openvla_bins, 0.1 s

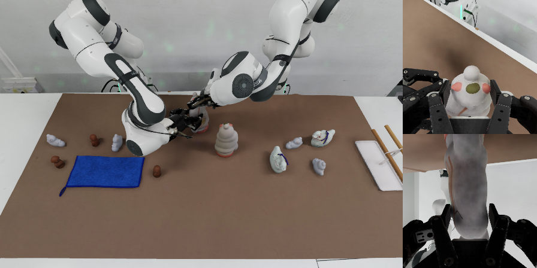R -24 -92 999, 59 -41 70, -79 -47 39, 58. L -20 -141 959, -41 -1 91, 78 -53 34, 60. Camera 875, 2 -60 -80

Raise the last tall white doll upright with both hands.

128 128 128 128 128 128 53 128 128 128 128 128 128 70
